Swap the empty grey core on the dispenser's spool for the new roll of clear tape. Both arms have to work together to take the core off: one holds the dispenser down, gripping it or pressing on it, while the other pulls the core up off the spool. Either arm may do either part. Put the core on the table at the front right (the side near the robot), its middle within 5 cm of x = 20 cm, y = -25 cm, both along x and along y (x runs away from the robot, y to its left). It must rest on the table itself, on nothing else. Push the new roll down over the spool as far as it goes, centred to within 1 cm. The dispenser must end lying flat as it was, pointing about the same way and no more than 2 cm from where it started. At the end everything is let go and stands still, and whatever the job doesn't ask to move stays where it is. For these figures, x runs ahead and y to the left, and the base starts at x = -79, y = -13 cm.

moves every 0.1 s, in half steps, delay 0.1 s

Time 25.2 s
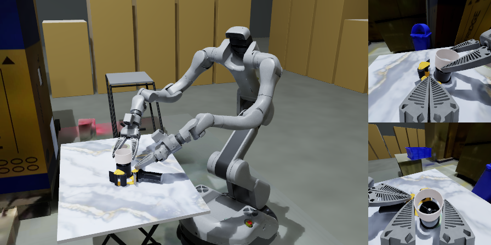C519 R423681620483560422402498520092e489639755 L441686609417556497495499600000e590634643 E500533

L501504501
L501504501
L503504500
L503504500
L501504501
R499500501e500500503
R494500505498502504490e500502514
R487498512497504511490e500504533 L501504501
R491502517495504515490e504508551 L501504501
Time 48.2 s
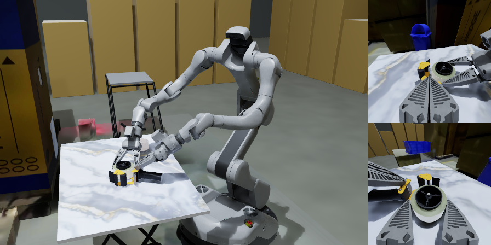C519 R423700623483563424402498521111e488639759 L441686609417556497495499600000e590634643 E500533

R501504501
R500504503 L501504501
R500504503 L501504501
L501504501
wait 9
R500502500500500500514
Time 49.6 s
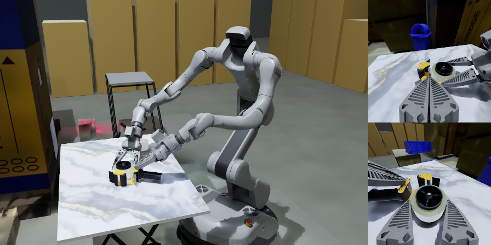C519 R423700623483563424402498521111e488639759 L441686609417556497496499600000e590634643 E500533

R500502500500500500510
R500502500500500500509
hold
hold
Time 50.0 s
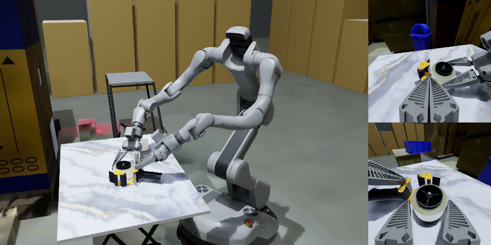C519 R424700623483563424402498521118e488639760 L441686609417556497496499600000e590634643 E500533

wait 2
R500490506 L507494502
R502480514 L516484502
R502476520 L518476502
R502478523 L516468499
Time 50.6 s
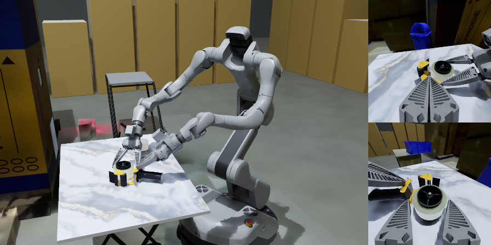C519 R424698624483563424402498520118e488639761 L444686610418557497495499600000e591635643 E500533

R499478523 L513464499
R498478524 L513462499
R499478523 L513462499
R499480523 L513464499
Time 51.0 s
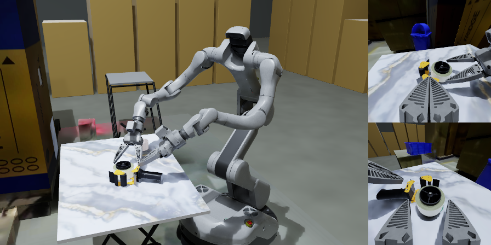C519 R425693628484563424402498520118e487638766 L447681610418557497495499600000e594636643 E500533

R498486516 L507472502
R495496510 L499482501
R496498504 L496486501
R494498503 L496486501
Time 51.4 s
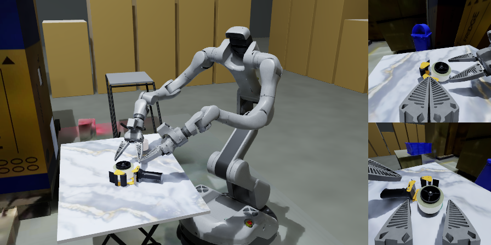C519 R426691630484563424402498520118e487638768 L449679610418557496495499600000e595636642 E500533

R493496501 L496486501
R493498501 L494486500
R493498501 L494492500
R496498501 L496494498
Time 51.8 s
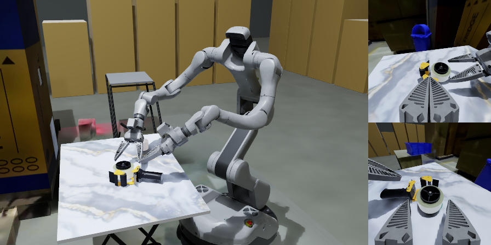C519 R426691630483563424402498520118e487638768 L449678610418557497495499600000e595636642 E500533

L497494500
hold
hold
hold
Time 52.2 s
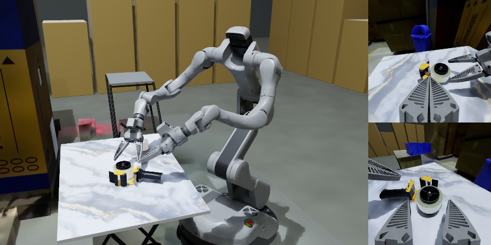C519 R425691630483563424402498520118e487638768 L449677610417556497495499600000e595636642 E500533

hold
hold
hold
hold
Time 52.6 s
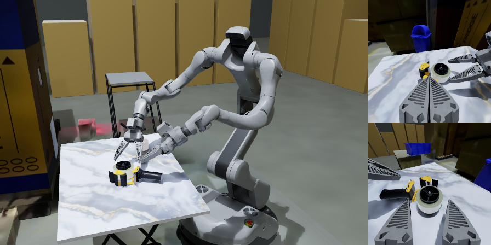C519 R425691631483563424402498521118e487638768 L449677610417556497495499600000e595636642 E500533

hold
hold
hold
hold
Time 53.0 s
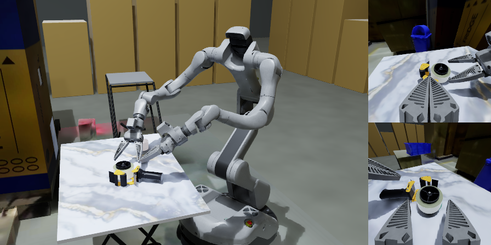C519 R425691631483563424402498521118e487638768 L449677610417556497495499600000e595636642 E500533

hold
hold
hold
hold
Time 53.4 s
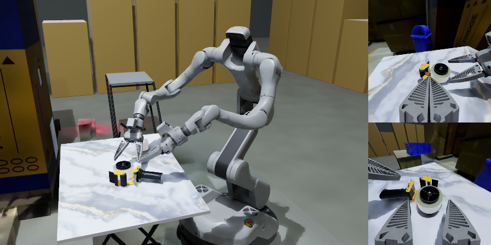C519 R425691631483563424402498521118e487638768 L449677610417556497495499600000e595636642 E500533

done
